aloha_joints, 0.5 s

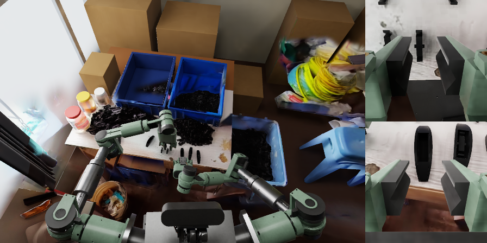R joints 157 -108 -141 -96 5 126 74, 395 5 41, 70 -2 -71, -2 -100 1, 30. L joints 9 87 -25 -76 -75 101 -71, 474 89 46, 0 0 -100, -18 -98 0, 22. Camera -117 36 1188, 56 -3 -83, -2 -100 1
[0.159, 1.513, -0.441, -1.321, -1.316, 1.755, -1.239, 0.29, 2.739, -1.886, -2.462, -1.668, 0.086, 2.193, 1.285, 0.39]

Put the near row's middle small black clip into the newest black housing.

[0.177, 1.508, -0.437, -1.339, -1.305, 1.747, -1.246, 0.21, 2.739, -1.878, -2.476, -1.666, 0.097, 2.176, 1.294, 0.42]
